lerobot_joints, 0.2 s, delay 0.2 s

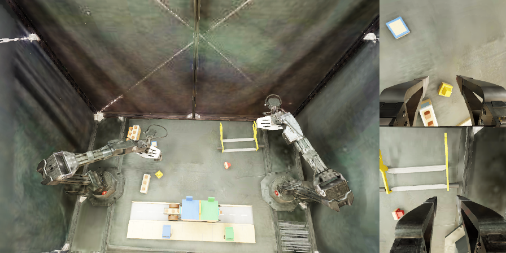R joints -66 -24 24 -5 73 22, 272 -360 232, 29 3 -96, 6 -100 -1, 26. L joints 34 -16 47 -13 39 -30, 144 198 94, 8 -36 -93, -32 -89 32, 46. Camera -224 7 1240, 44 1 -90, 3 -100 0
{"right_j1.pos": -66.1, "right_j2.pos": -23.8, "right_j3.pos": 24.3, "right_j4.pos": -4.5, "right_j5.pos": 73.1, "right_j6.pos": 21.6, "right_grip.pos": 48, "left_j1.pos": 33.9, "left_j2.pos": -15.6, "left_j3.pos": 46.8, "left_j4.pos": -12.5, "left_j5.pos": 38.6, "left_j6.pos": -30.3, "left_grip.pos": 84}

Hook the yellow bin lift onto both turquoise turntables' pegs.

{"right_j1.pos": -69.0, "right_j2.pos": -20.6, "right_j3.pos": 32.8, "right_j4.pos": -4.0, "right_j5.pos": 61.7, "right_j6.pos": 19.2, "right_grip.pos": 46, "left_j1.pos": 40.5, "left_j2.pos": -9.1, "left_j3.pos": 39.2, "left_j4.pos": -13.3, "left_j5.pos": 46.4, "left_j6.pos": -30.9, "left_grip.pos": 93}
